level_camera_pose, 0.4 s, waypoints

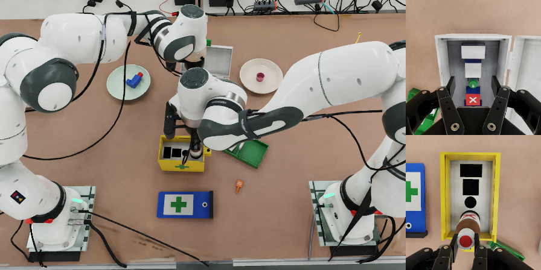R -24 897 409, -1 100 -3, 2 3 100, 26. L -34 927 684, 0 100 -1, 11 1 99, 64. Camera 1070, 0 90 44, 100 0 0
R494724352499600497502503600026 L492732421500600499511501599064

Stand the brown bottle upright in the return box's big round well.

R494726352499600497502503600000
